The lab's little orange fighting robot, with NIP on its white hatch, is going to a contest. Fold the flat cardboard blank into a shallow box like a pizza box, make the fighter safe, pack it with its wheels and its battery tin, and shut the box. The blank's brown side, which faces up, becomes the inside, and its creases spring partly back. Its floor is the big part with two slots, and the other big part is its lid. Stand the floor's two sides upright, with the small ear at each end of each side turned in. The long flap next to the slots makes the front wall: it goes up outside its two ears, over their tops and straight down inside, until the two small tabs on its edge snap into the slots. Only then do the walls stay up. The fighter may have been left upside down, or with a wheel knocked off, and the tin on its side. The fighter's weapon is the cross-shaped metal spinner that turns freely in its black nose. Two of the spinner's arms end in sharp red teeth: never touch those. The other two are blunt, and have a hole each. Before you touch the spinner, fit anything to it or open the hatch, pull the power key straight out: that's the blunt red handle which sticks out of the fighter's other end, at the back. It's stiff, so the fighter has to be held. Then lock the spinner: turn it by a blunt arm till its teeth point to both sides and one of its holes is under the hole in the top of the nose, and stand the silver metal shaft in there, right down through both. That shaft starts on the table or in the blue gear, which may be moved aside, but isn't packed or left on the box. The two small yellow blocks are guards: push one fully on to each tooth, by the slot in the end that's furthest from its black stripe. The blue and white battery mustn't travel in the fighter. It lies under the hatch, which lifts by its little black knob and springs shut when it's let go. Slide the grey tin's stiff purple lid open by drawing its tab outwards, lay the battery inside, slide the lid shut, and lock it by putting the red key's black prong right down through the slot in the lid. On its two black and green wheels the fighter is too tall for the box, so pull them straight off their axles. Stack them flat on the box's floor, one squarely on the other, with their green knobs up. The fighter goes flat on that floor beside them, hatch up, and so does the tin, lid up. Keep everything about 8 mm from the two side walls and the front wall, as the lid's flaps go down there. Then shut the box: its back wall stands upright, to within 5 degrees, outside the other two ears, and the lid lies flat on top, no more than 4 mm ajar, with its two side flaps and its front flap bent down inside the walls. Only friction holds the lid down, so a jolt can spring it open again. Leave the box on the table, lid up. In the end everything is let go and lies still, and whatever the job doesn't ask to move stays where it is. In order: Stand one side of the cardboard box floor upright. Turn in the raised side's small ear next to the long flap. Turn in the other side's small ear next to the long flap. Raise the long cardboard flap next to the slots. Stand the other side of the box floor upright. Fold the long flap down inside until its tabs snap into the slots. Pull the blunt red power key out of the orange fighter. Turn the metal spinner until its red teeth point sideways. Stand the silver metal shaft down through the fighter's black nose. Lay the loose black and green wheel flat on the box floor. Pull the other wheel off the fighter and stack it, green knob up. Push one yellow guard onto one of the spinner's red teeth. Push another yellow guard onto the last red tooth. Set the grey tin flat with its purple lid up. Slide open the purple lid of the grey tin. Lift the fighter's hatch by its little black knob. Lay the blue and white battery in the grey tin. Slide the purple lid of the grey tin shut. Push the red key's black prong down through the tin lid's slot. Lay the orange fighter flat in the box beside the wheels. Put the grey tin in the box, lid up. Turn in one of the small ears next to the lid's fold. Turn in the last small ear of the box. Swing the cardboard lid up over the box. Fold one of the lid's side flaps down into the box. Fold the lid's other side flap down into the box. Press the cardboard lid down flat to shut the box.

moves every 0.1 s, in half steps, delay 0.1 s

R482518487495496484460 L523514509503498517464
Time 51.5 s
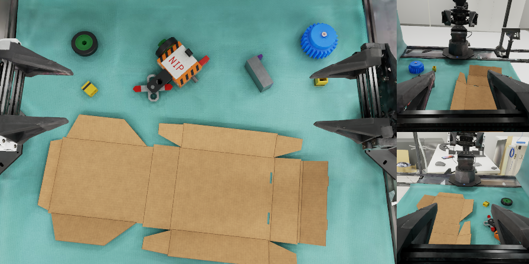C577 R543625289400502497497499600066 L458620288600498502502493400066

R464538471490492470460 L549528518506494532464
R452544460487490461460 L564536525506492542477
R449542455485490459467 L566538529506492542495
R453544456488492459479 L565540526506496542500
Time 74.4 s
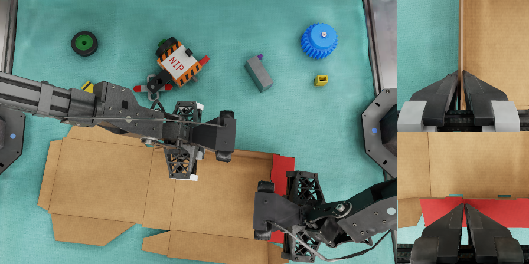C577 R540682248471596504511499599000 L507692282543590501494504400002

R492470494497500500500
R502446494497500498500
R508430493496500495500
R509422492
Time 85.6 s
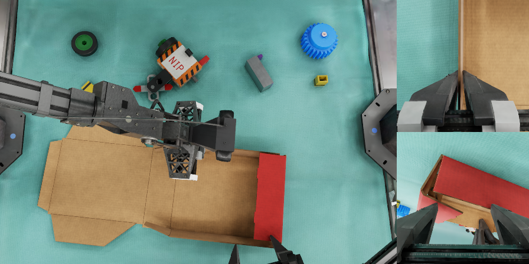C577 R531684235499577564406521474065 L507692282543590501494504400002

R491510528509500482500
R490500520496500505500
R493494512487502525500
R494484505478502536500
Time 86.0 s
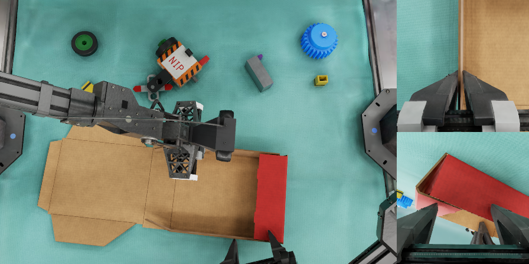C577 R531686238504574567407528474065 L507692282543590501494504400002

R493478502476502539500
R495476504480504537500
R498478503482506534500
R499480504486508532500
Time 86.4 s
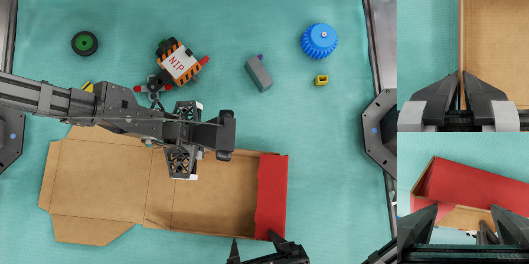C577 R530685238488581557403503475065 L507692282543590501494504400002

R499480502485506531500
R501482498486504529500
R502480497485504531500
R501486496490500520500
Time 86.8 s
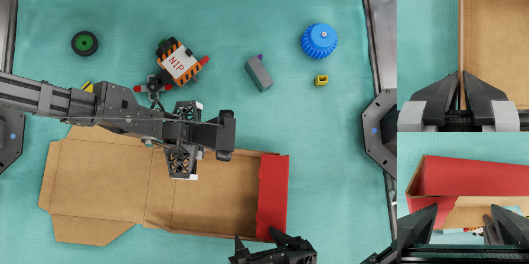C577 R531683240476582551403482482065 L507692282543590501494504400002

R499488494496498509500
R499492494
R499492494
R499492494
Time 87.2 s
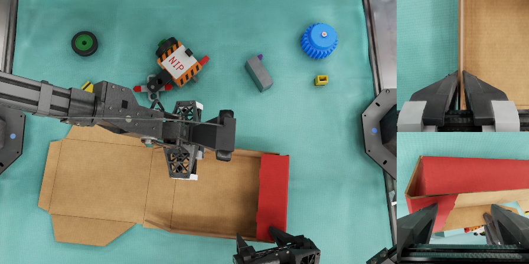C577 R531682240472582549404477484065 L507692282543590501494504400002

R499492494
R499492494
R498494496
R498496496
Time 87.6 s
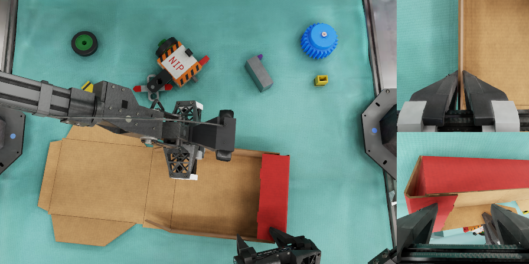C577 R531682239471582549404476483065 L507692282543590501494504400002

hold
hold
hold
hold
R507500500498498506460
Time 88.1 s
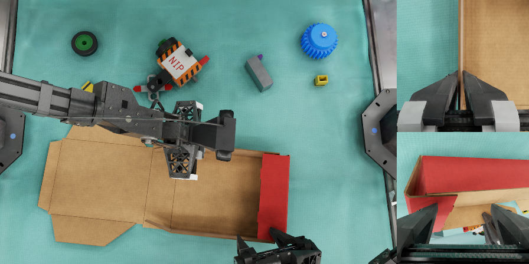C577 R531682239471582549404476483065 L507692282543590501494504400002

R514500501493498512460
R523502502494496515466
R525506506497494515486
R527508507497494515495
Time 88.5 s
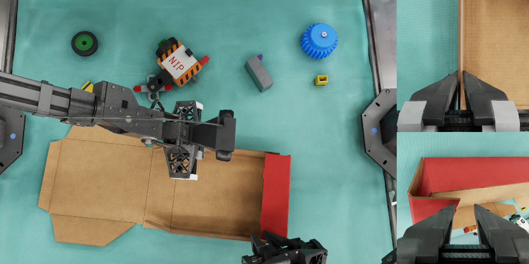C577 R533681239464581546407468483021 L507692282543590501494504400002

R526510509498496513500
R520508507498496509500
R518510509498496506500
R517510510497498508500
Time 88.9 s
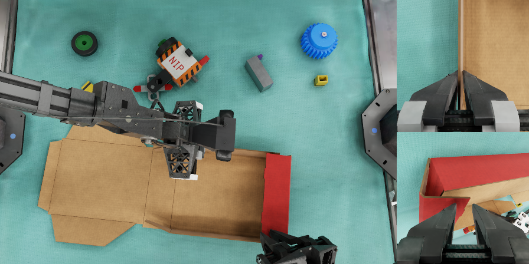C577 R536681239456579542410459482018 L507692282543590501494504400002

R513510509
R513512509502504487500
R513512509503508472500
R511512508503512465500
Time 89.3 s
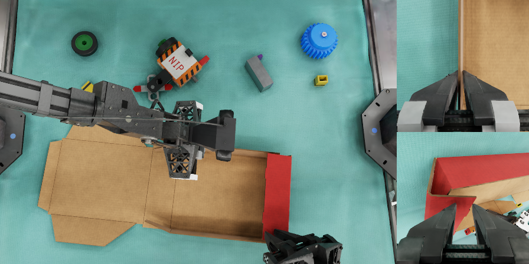C577 R539681239456580541410460482018 L507692282543590501494504400002

R504512511503514462500
R503516512504516461500
R506518512504516461500
R506520512502516460500
